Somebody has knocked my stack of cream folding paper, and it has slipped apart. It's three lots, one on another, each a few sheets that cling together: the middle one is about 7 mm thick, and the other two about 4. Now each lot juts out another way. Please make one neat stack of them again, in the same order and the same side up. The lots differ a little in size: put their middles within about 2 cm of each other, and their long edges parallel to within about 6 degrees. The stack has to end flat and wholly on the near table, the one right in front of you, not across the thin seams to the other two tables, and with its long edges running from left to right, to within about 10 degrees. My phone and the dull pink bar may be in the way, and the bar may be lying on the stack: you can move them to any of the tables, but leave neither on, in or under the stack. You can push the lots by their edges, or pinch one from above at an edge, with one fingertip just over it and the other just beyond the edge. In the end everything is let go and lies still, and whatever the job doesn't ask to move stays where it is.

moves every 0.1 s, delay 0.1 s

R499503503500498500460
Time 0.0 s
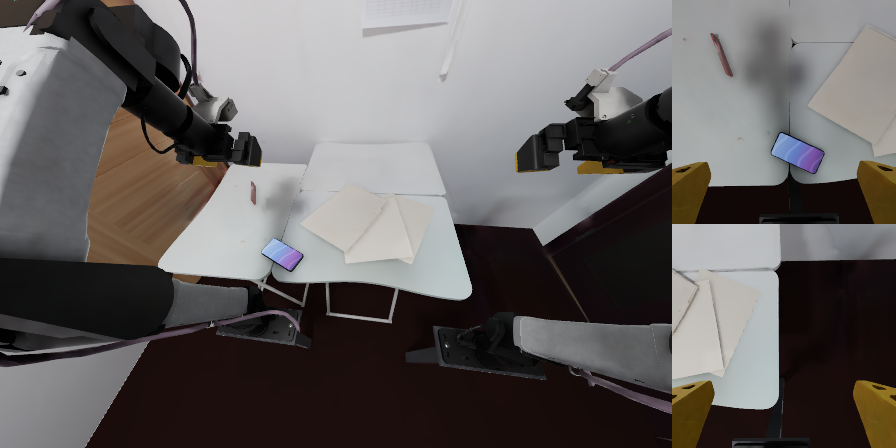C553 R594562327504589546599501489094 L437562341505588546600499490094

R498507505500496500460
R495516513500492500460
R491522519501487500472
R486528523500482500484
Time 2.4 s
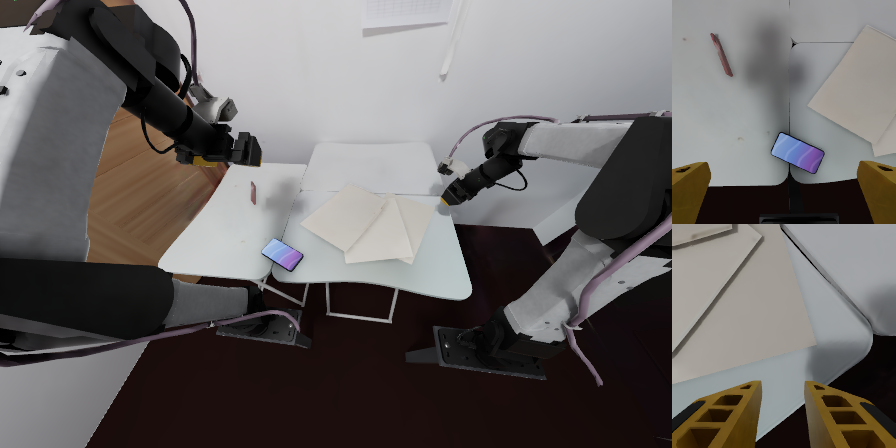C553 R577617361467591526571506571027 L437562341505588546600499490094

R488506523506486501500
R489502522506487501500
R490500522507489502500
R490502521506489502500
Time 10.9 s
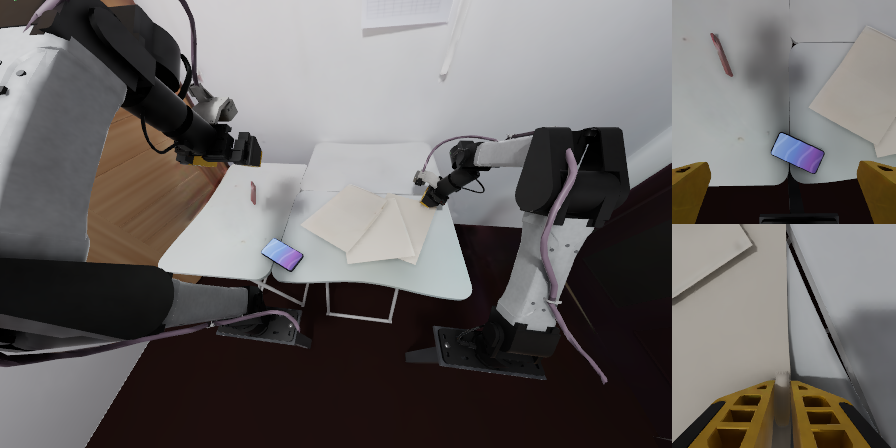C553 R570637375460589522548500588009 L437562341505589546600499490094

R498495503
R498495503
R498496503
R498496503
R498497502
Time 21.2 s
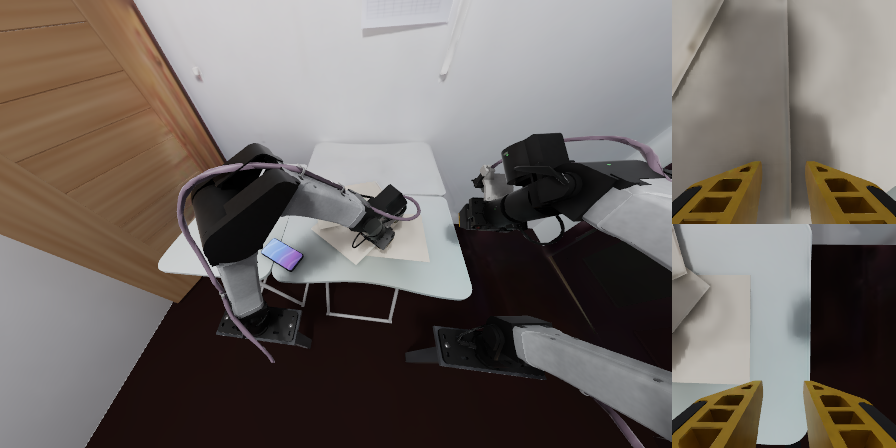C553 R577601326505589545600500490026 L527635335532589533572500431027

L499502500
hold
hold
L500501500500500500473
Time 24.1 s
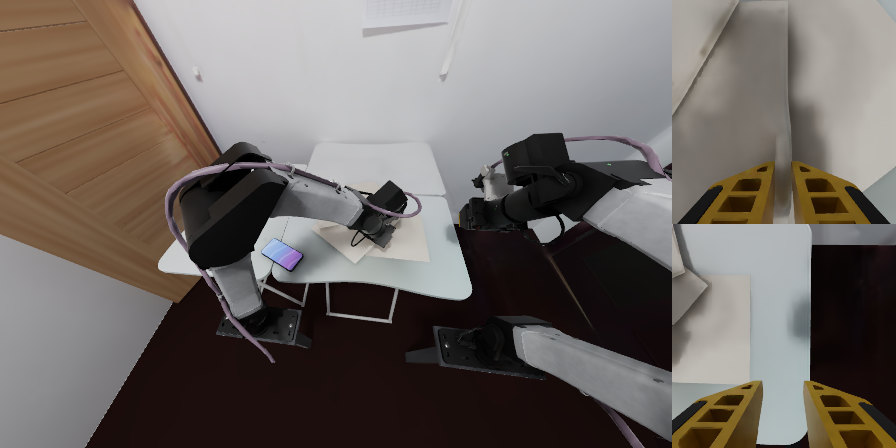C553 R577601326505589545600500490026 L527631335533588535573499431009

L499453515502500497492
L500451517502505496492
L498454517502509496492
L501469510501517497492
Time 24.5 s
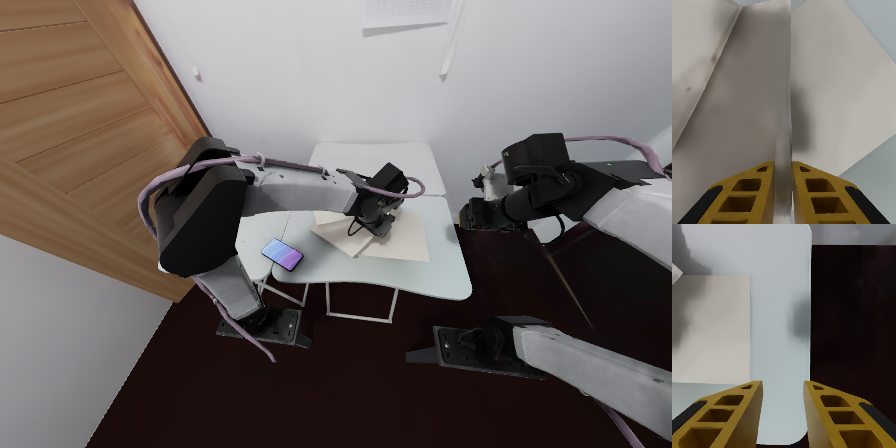C553 R577601326505589545600500490026 L524618337532588534573500431009

L506481502500523498492
L510490496500527498492
L511492494500529498492
L511493493500530498492
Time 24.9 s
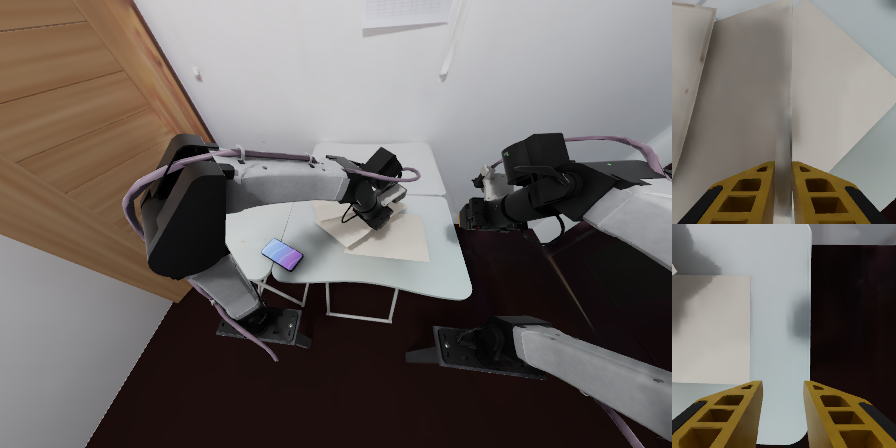C553 R577601326505589545600500490026 L523614337538588528559500419009

L511492493500530498492
L512493492500531497492
L512495491499531497492
L512498489499531497492
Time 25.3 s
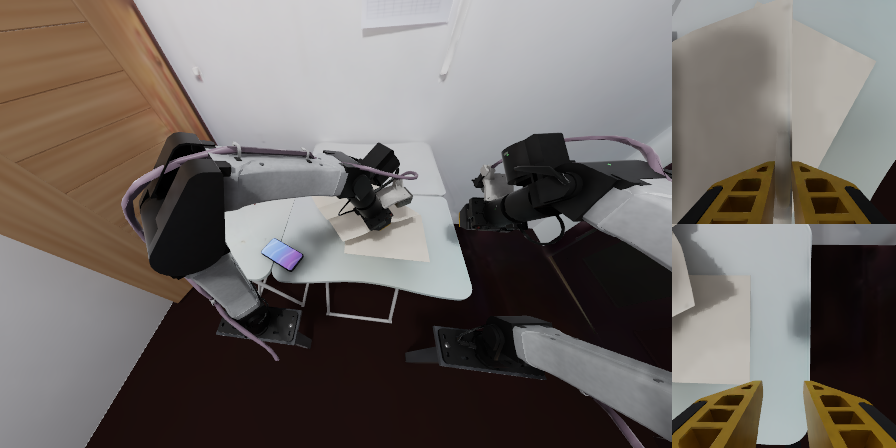C553 R577601326505589545600500490026 L525612333544588517535500406009

L513500487499530498492
L513504484498530498492
L513505482498530498492
L510511476498525498492
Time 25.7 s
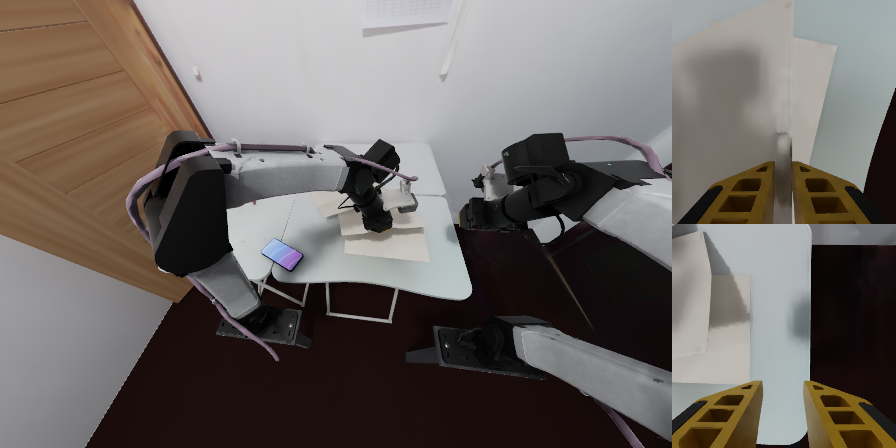C553 R577601326505589545600500490026 L526611329547588504509500400009

L508517470498520498492
L505530469497514498492
L500538471496509500492
L498527481496506500492
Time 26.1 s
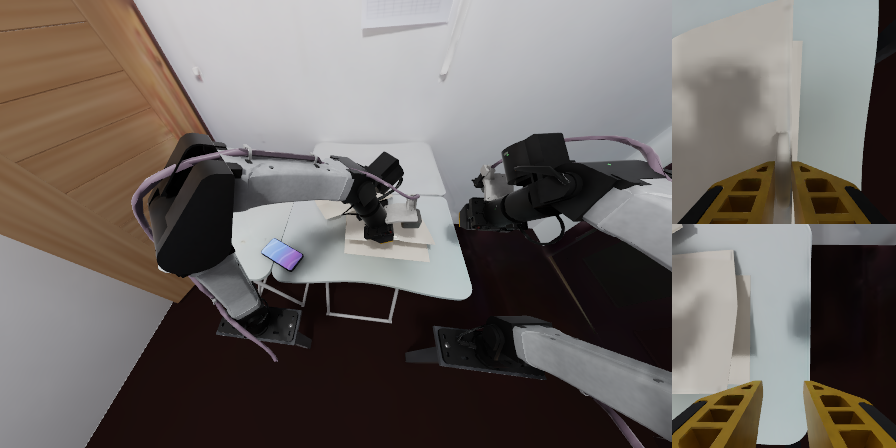C553 R577601326505589545600500490026 L528616322548588498492501400009

L499523486496504500492
L500523489497503499492
L499526488496503500492
L498522488495503501492
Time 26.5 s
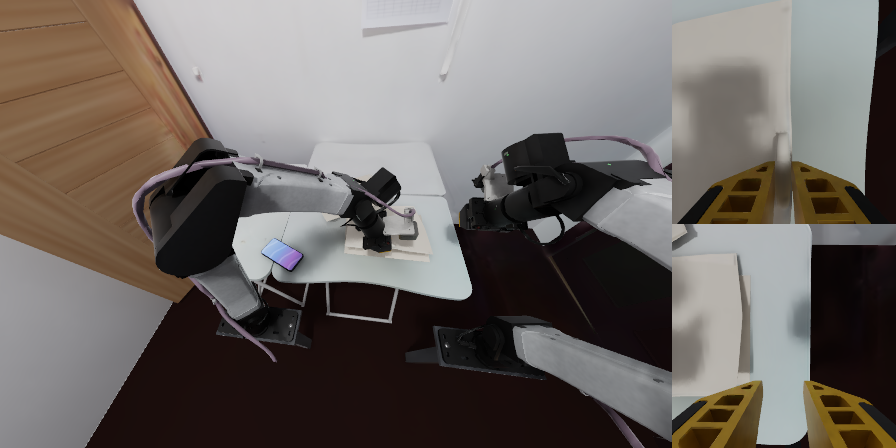C553 R577601326505589545600500490026 L528622319549587497490502401009

L499521490495502501492
L499522491495502501492
L498523490495502502492
L498524490494502502492
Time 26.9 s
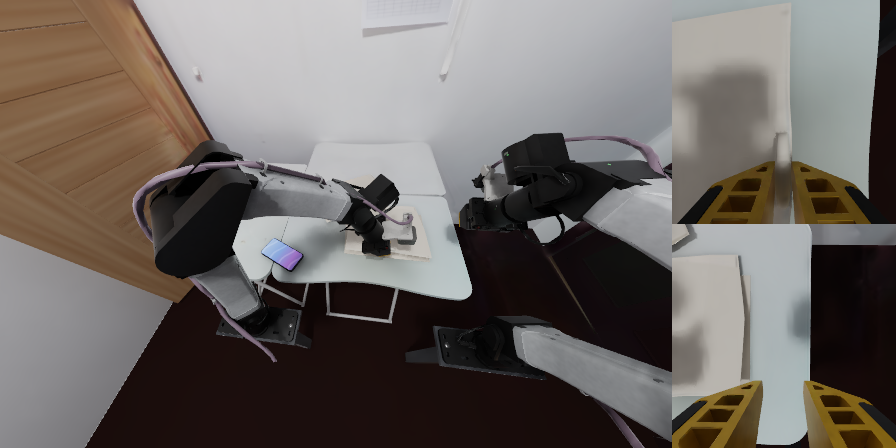C553 R577601326505589545600500490026 L528625318550586498489504401009

L498524490494502503492
L498524491494501503492
L498524490494501503492
L497521491494501503492
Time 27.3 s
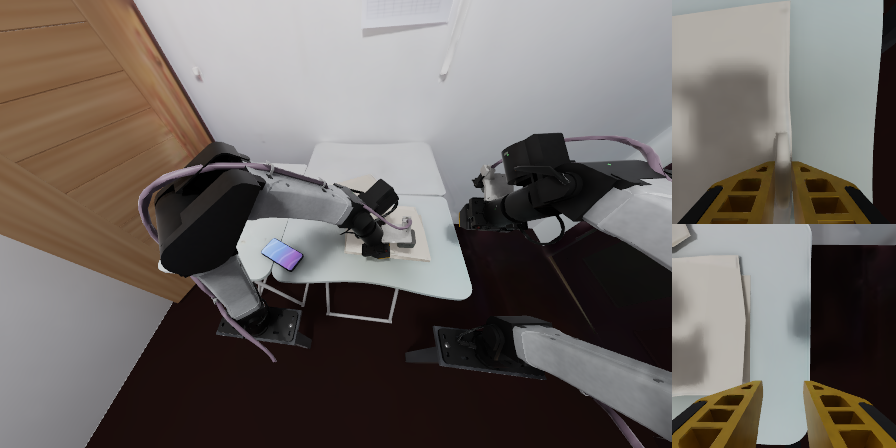C553 R577601326505589545600500490026 L528628318550586497489503401009

L497518492494501503492
L497516493495501502492
L497516493495501502492
L497515493495501502492
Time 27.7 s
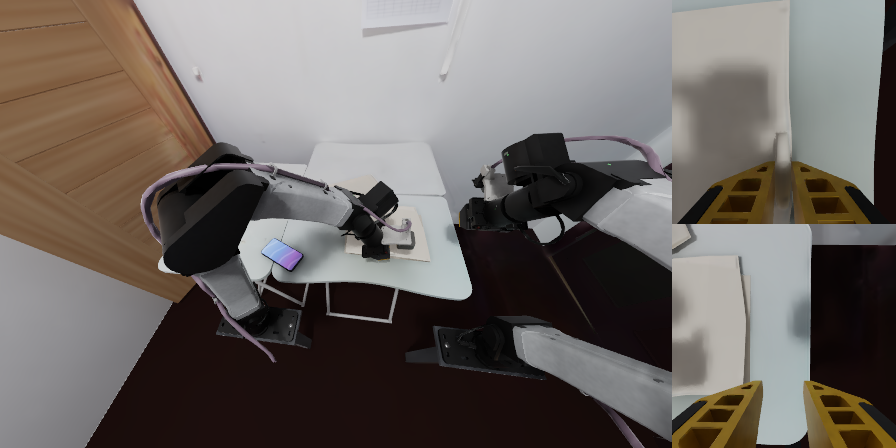C553 R577601326505589545600500490026 L528629317550586497489503401009

L498515493495501503492
L498512493495501502492
L499507495496501501492
L500502496
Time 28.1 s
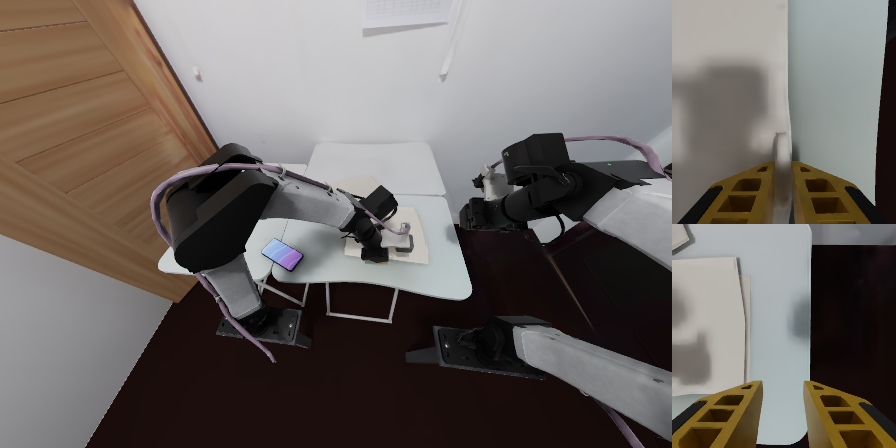C553 R577601326505589545600500490026 L528632316548587495489500401009

L500501498
hold
hold
hold
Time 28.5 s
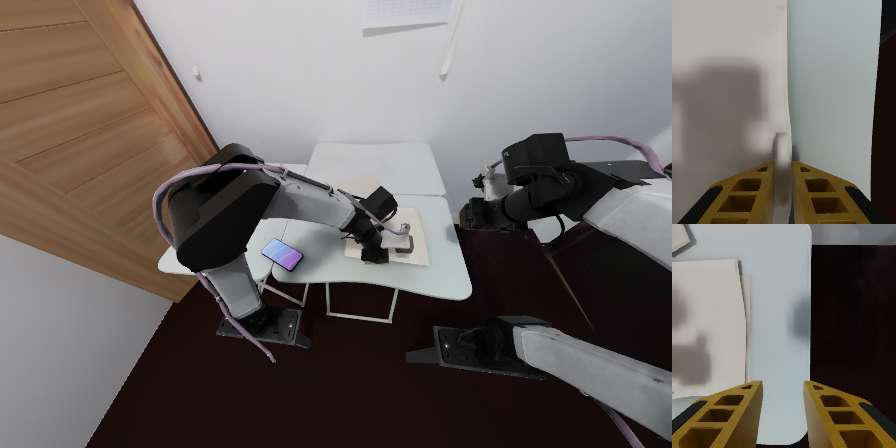C553 R577601326505589545600500490026 L528633315549587493488498401009

hold
hold
L500500501500500500518
L500500501500500500518
L500500501500500500513
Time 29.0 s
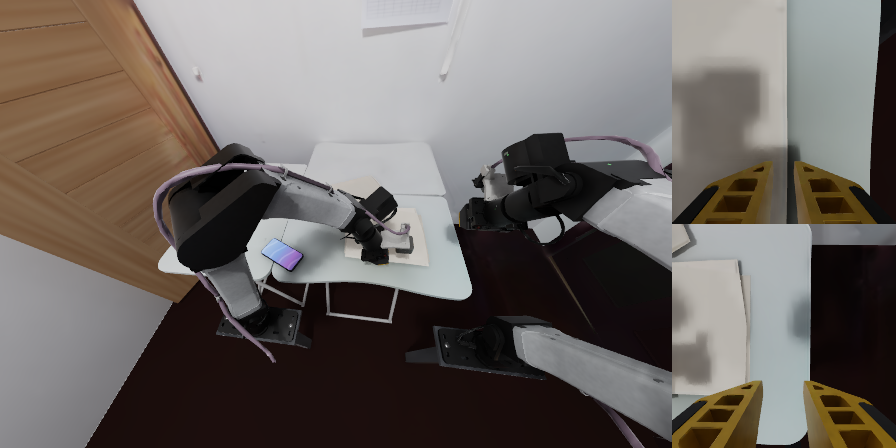C553 R577601326505589545600500490026 L528633315549587492488498401019

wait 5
L501496502501500499500
L501492502502500498500
L503482503504500495500
L505472504505500493500
L505460509507498490500
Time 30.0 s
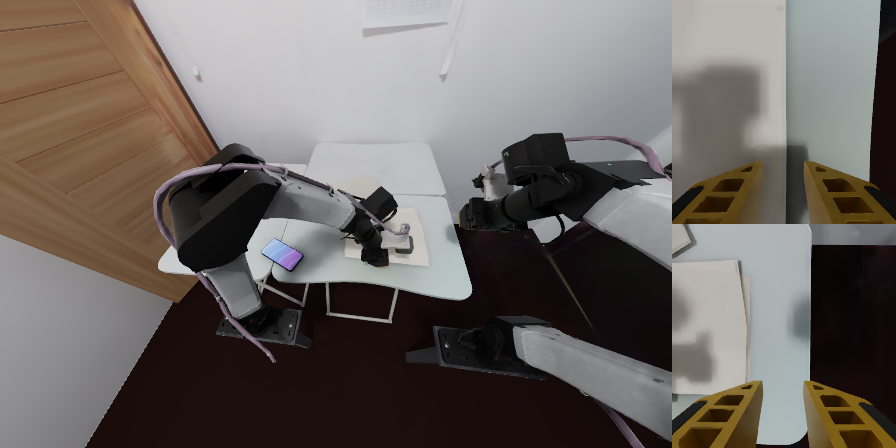C553 R577601326505589545600500490026 L528632315549587492488498401025

L504452514508497489500
L498461526506492492500
L492473537503488496500
L492479541502486497500
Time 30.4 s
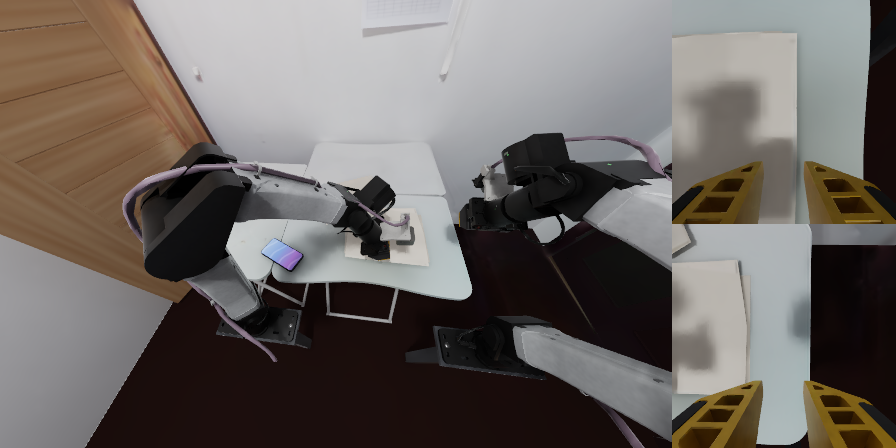C553 R577601326505589545600500490026 L527624319554584498491503400025

L493481543502485498500
L492485545501484500500
L491489544501485501500
L490492546501484502500
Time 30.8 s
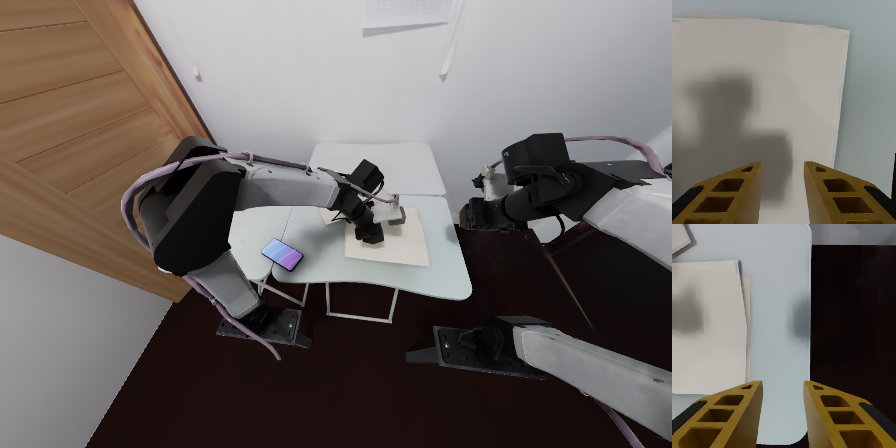C553 R577601326505589545600500490026 L523621331554584504506501400025

L488493547500483503500
L489493546501484503500
L488493547501483503500
L487493548501483503500
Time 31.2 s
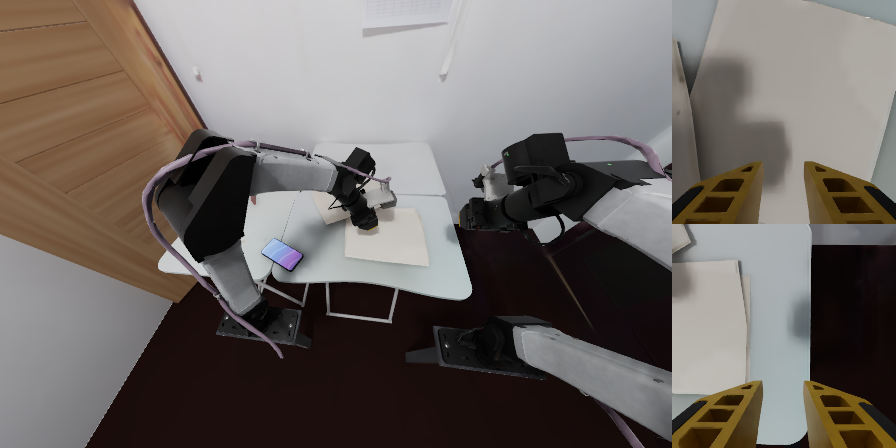C553 R577601326505589545600500490026 L520621341550586508519498402025

L487493546501483503500
L487499546501483503500
L487505543501484503500
L490505534501487503500
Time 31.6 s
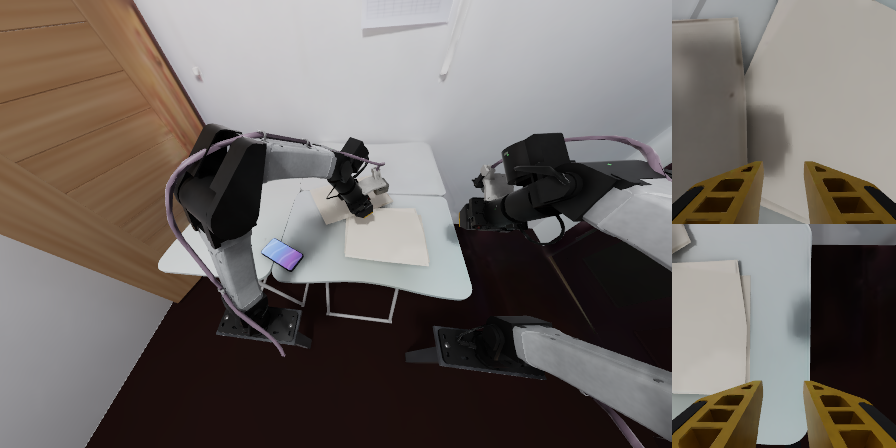C553 R577601326505589545600500490026 L515622355545588514536496407025

L493510522502491502500
L497512515504495501500
L499514511504497501500
L495515505501497502500
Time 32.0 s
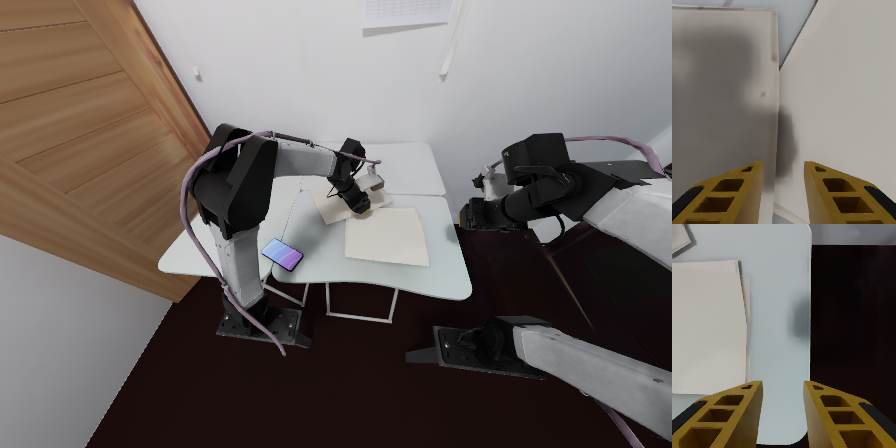C553 R577601326505589545600500490026 L514625361543588517542497409025

L493517502500497503500
L495514503501497502500
L495514503501497502500
L494514503501497502500
